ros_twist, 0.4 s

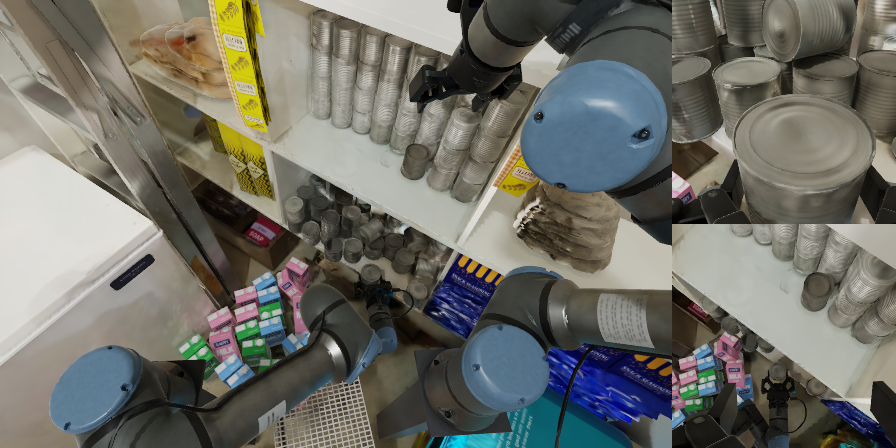R 371 -239 423, 47 -2 -88, 0 -100 3, 88. L 462 -218 -405, 93 1 -38, 1 -100 -1, 75. Camera -104 -16 767, 57 -6 -82, -5 -100 4

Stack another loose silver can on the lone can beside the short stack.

right_twist: {linear: {x: 0.000, y: 0.000, z: 0.000}, angular: {x: 0.00, y: 0.00, z: 0.00}}
right_gripper: {position: 0.088}
left_twist: {linear: {x: -0.026, y: 0.000, z: 0.020}, angular: {x: 0.00, y: 0.00, z: 0.00}}
left_gripper: {position: 0.040}
